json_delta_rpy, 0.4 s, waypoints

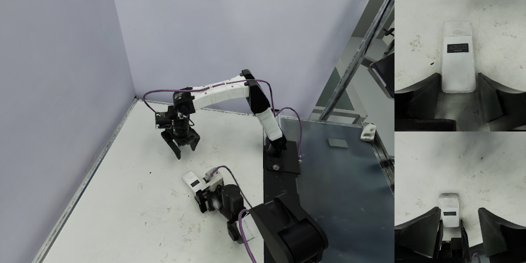R 384 -168 103, 11 -12 -99, -67 -74 2, 61. L 284 -43 22, 70 -63 -34, -67 -74 0, 64. Camera 234 381 826, 12 -67 -73, -98 -19 1

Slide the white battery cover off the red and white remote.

{"right": {"position": {"x": -0.2, "y": 0.3, "z": 0.3}, "rotation": {"roll": 0.1, "pitch": 0.0, "yaw": 0.0}, "grip": 0.66}, "left": {"position": {"x": -10.5, "y": 13.9, "z": -28.3}, "rotation": {"roll": 5.3, "pitch": 3.9, "yaw": -0.1}}}
